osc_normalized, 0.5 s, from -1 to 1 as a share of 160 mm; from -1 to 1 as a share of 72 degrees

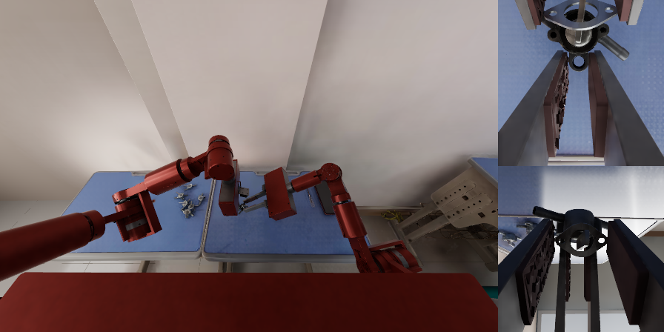R 419 5 79, -4 80 -59, -100 -4 0, 29. L 420 45 67, 0 -8 -100, -100 1 0, 11. Base. Head 0 48. Camera 111 -2 637, 67 0 -74, 0 -100 0

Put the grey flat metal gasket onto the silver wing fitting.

[-0.003, 0.018, 0.005, -0.090, -0.005, 0.007, 0.45, 0.000, 0.000, 0.000, 0.000, 0.000, 0.000, 1.00, 0.000, 0.000, 0.000, 0.000, 0.000]
